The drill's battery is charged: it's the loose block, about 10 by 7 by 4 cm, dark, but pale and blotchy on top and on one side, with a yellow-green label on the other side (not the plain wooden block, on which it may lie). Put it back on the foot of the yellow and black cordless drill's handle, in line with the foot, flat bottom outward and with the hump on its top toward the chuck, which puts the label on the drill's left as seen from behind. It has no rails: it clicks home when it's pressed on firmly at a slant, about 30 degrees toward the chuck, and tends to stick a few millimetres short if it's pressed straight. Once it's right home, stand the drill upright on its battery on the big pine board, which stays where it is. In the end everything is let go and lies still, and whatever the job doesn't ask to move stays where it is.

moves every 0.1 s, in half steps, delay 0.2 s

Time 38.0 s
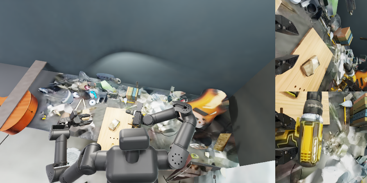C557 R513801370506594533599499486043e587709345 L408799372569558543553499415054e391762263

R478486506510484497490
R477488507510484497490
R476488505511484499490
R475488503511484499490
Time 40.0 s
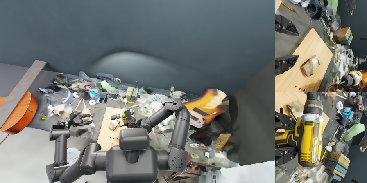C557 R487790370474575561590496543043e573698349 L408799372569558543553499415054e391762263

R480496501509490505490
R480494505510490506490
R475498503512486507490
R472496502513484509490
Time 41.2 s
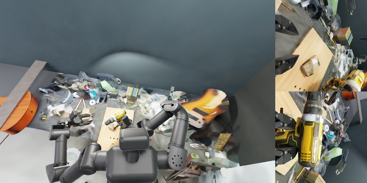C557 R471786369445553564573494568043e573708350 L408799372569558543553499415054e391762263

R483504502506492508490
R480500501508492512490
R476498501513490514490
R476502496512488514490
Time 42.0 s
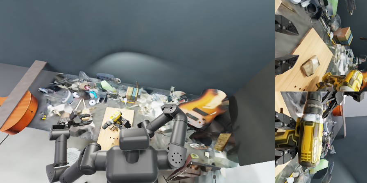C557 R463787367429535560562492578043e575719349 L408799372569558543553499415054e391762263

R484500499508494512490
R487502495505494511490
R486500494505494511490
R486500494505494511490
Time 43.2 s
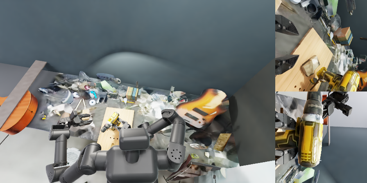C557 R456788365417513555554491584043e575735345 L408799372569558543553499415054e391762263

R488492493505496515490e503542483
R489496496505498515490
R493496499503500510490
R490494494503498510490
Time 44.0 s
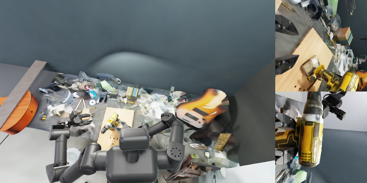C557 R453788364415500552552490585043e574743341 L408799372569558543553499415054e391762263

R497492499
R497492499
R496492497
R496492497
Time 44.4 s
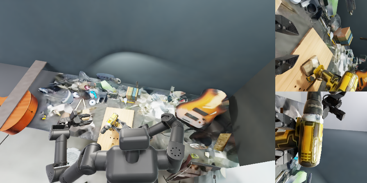C557 R453788364415499552552490585043e574745341 L408799372569558543553499415054e391762263

R497492499
R497496504
R498502510501500506490
R500506513499500507490
R498502505499500507490
R496502502e503520487
R496504502
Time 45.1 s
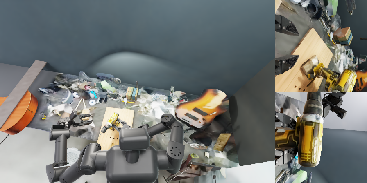C557 R454791366415498553553491585043e574747339 L408799372569558543553499415054e391762263

R500504504
R503504505
R500502504
R499502503
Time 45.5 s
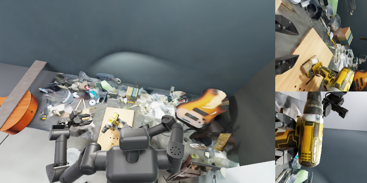C557 R454793367415497553553491585043e574749338 L408799372569558543553499415054e391762263

R498500501
R497498499e505514488
R496500500e507516488
R498500501
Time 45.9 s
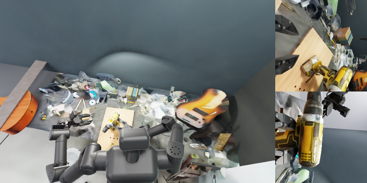C557 R454795368415497552552491585043e574751337 L408799372569558543553499415054e391762263

R499500503
R500500500
R501504502
hold
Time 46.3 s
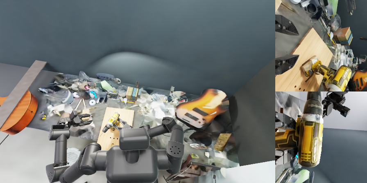C557 R454795369415497553553491585043e575753335 L408799372569558543553499415054e391762263

R501506502
R501508502
R502510504
R501510502
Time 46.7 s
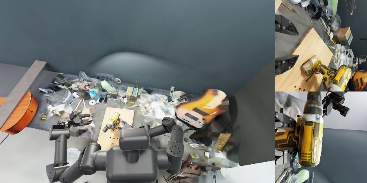C557 R454796369415496552552492585043e575753335 L408799372569558543553499415054e391762263

R504514503e505512488
R504516503e507514488
R506518504
R505516502
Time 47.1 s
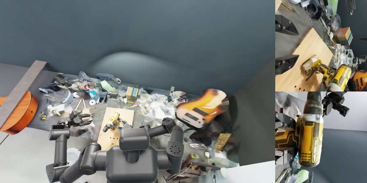C557 R454796370415495552552492585043e575754334 L408799372569558543553499415054e391762263

R505516502
R505516502
R504516500
R505516502
R505516502
R504516500
R504516500
R505516502
R505516502
R504516500
R504516500
R505516502
R505516502
R504516500
R504516500
R505516502
R505516502
R505516502
R504516500
R504516500
R504514500
R504514500
R504516500
R504516500
R504514500
R505518502497500495490
R508522503497500495490
R511524504497502495490
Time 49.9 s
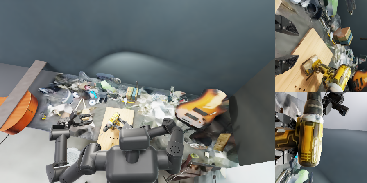C557 R454796370414495552552493585043e575755333 L408799372569558543553499415054e391762263

R513526503496502493490
R513528503496502493490
R515530504496502493490
R515534504496502493490
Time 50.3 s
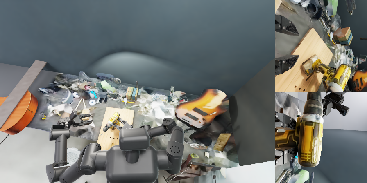C557 R454796370414495551551493585043e575755334 L408799372569558543553499415054e391762263

R518536505496504491490
R518538505496504491490
R517536503496502491490
R513532500496502493490
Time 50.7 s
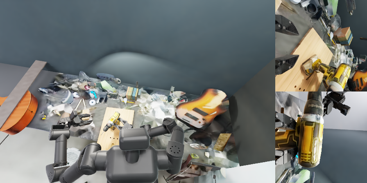C557 R455797371415497552552493585043e576754334 L408799372569558543553499415054e391762263

R513530500496502493490
R513530498496502493490
R513530498496502493490e509508491
R513530500497502495490e509508491
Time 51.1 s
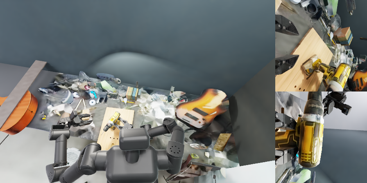C557 R455797371414498551551493585043e576754334 L408799372569558543553499415054e391762263

R515530499497502495490
R513530500497502495490
R513530498496502493490
R513530498496502493490
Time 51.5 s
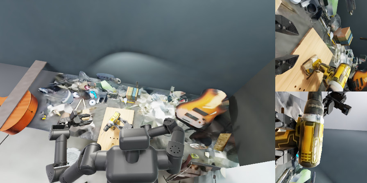C557 R455797371414497551551493586043e577754333 L408799372569558543553499415054e391762263

R513530498497504495490
R513530500497504495490
R513530498496502493490
R511530499496502493490
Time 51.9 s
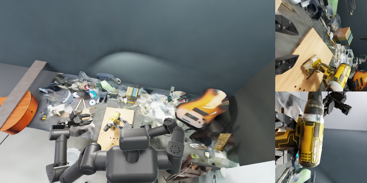C557 R455797371415497552552492585043e577754333 L408799372569558543553499415054e391762263

R513530498497502495490
R513530498497502495490
R513530498497502495490
R511530499496502493490
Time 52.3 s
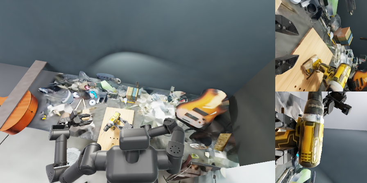C557 R455797371414497552552492585043e577754333 L408799372569558543553499415054e391762263

R511530499496502493490
R512534501496502493490
R514538502495502494490
R515540504495502494490
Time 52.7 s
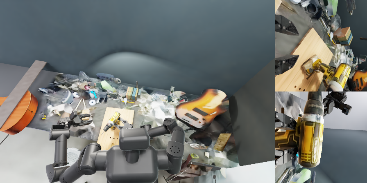C557 R455797371414498552552492585043e577754333 L408799372569558543553499415054e391762263

R515542504496502493490
R516546505496504491490
R518548505496504491490
R519550506496504491490
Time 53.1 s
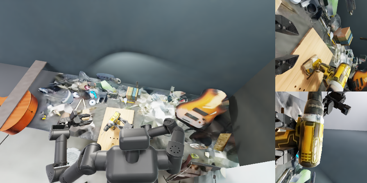C557 R455797372414497551551493586043e577755333 L408799372569558543553499415054e391762263

R519550506495504489490
R519550506497504488490
R518550505497504488490
R518548505497504488490
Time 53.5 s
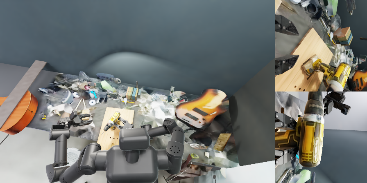C557 R455797372414496551551494586043e576755333 L408799372569558543553499415054e391762263

R521548506497504488490
R521550506497504488490
R520550504497504488490
R521548506497504488490
R521548506497504488490
R521550506497504488490
R521550506495506489490
R514534502498504492490
R508518498500502496490
R503504496501500497490
R497490495503500501490
R499482494
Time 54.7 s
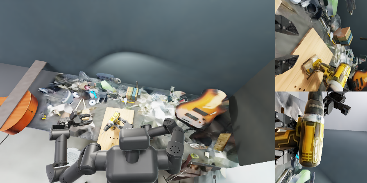C557 R455797372414496551551492586043e576755333 L408799372569558543553499415054e391762263

R500474496
R498464496e518490500
R494456496e518490500
R494462496501498506490
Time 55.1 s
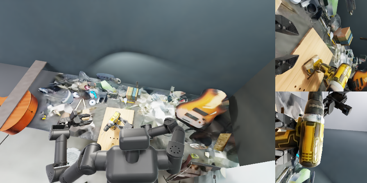C557 R456796372414498551551490585043e578753334 L408799372569558543553499415054e391762263

R493474495501498506490
R494482496
R494482496
R494482496
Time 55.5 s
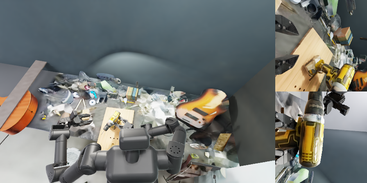C557 R456794372414498551551490586043e580753334 L408799372569558543553499415054e391762263

R494482496
R494482496
R494484496
R496490495
R496494497
R497494499
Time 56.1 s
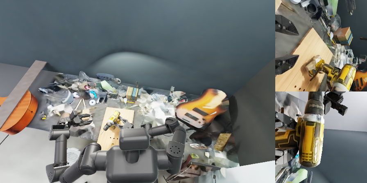C557 R456792371414496551551491586043e579753334 L408799372569558543553499415054e391762263

R496494497
R496502497
R496508497
R497514499499500498490
R497512499
R497512499
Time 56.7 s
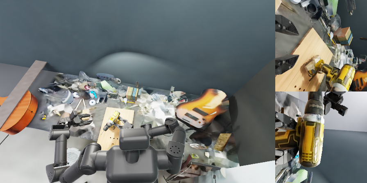C557 R455793371414496551551491586043e579754333 L408799372569558543553499415054e391762263

R499514498
R499512498
R498508496
R498506496
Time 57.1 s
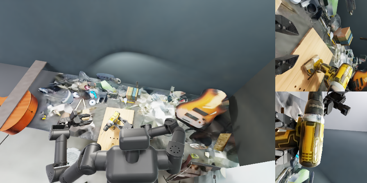C557 R455796372414497551551491585043e578755333 L408799372569558543553499415054e391762263

R500506496
R500508496
R500510496
R500510496
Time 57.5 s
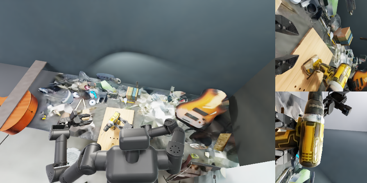C557 R455797371414497551551491586043e578755332 L408799372569558543553499415054e391762263

R500512496498498496490
R502516495
R504520494e505508491
R505522496
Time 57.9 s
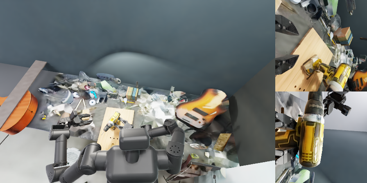C557 R455797371414496550551491586043e577756332 L408799372569558543553499415054e391762263

R505522496
R505522496497500495490
R504522494497500495490
R504522494497500495490
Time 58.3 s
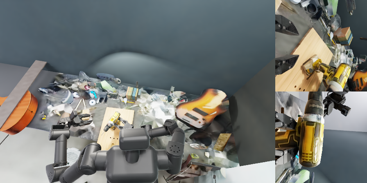C557 R455797371414496550550492586043e578757331 L408799372569558543553499415054e391762263

R504522494
R504522494
R504522494
R504522494
R504520494
R504520494498500496540
R504520494498500496540
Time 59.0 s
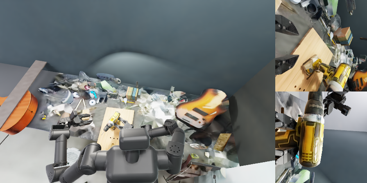C557 R455797371414496551551492586043e578757331 L408799372569558543553499415054e391762263

R505518496498500496540
R504514498500500496534
R504514498500500496521
R504512500498500496512
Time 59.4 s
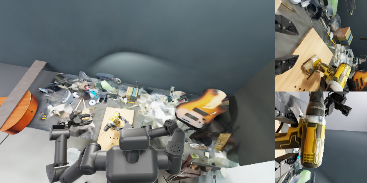C557 R455798371414497550550492586086e578757331 L408799372569558543553499415054e391762263

R504512500
R506512499
R506514499
R505514502
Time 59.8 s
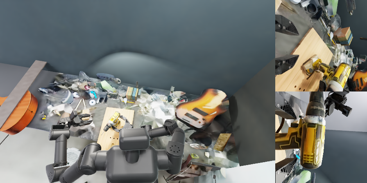C557 R455798371413497550550492586098e578757331 L408799372569558543553499415054e391762263

R505514502
R515514495
R526514489
R532514484
R532512484
R529512486
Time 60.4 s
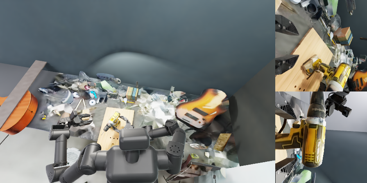C557 R458798369414497550550492586098e580756331 L408799372569558543553499415054e391762263

R530512488
R530510488
R531510487
R531510485e529502481
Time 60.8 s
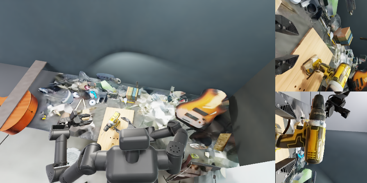C557 R463798366413497550550492586098e585755329 L408799372569558543553499415054e391762263

R529510486e526504481
R526512489
R517510494
R517510494
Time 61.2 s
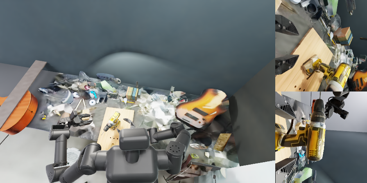C557 R468798363413497550550492586098e589755327 L408799372569558543553499415054e391762263

R518510491
R520510490
R518508491
R519508493
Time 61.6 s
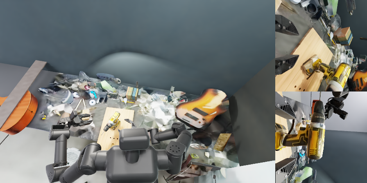C557 R470797362413497550550492586098e592754326 L408799372569558543553499415054e391762263

R517510494
R515510495
R514510493
R515510495
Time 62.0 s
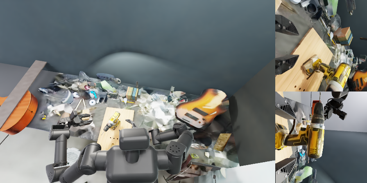C557 R472797361413497550550492586098e594753325 L408799372569558543553499415054e391762263

R513510496
R513508496
R513508494
R515510495
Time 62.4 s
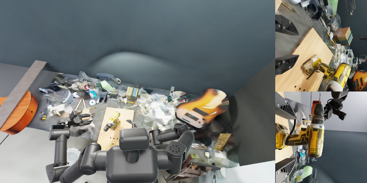C557 R474796360413497550550492586098e595753325 L408799372569558543553499415054e391762263

R513510496
R513510496
R513510494e512504488
R515510495e512504488
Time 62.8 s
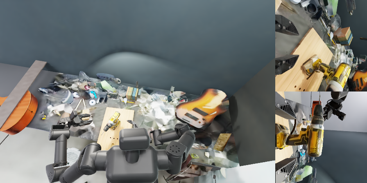C557 R475796359413497550550492586098e597752324 L408799372569558543553499415054e391762263

R512512497
R506510499
R504510498
R504510498
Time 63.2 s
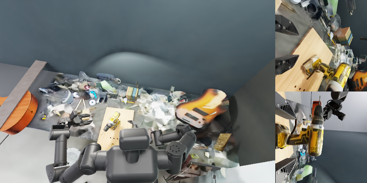C557 R477796358414497550550492586098e598752323 L408799372569558543553499415054e391762263

R504512500
R504512500
R504512500
R504512500
R504512500
R504510500
R504506498
R502504499
hold
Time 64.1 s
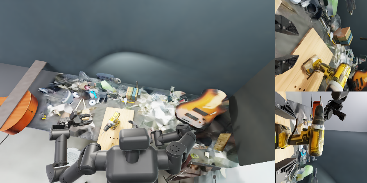C557 R477797358414498550550492586098e598752323 L408799372569558543553499415054e391762263

hold
hold
hold
hold
